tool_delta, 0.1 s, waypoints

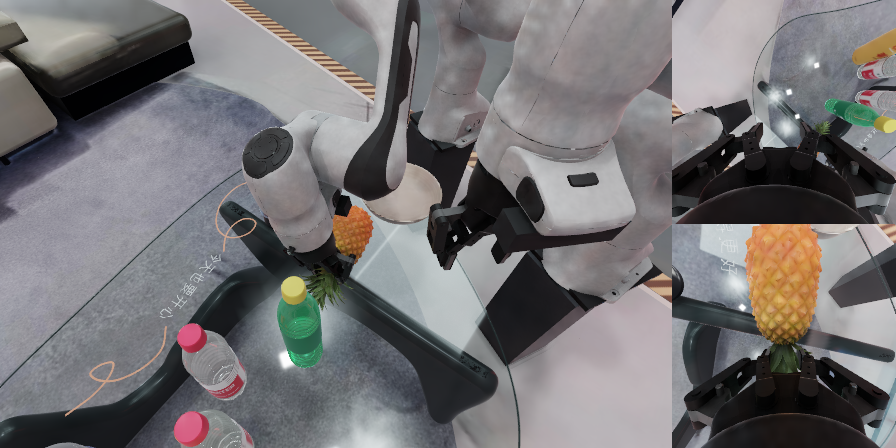R -14 617 356, 21 98 4, 91 -18 -38, 38. L 165 370 240, 0 100 1, -99 0 -14, 58. Camera 666, 0 79 61, 100 0 0

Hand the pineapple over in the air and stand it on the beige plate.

R497498505500497501462 L500499500500500500499
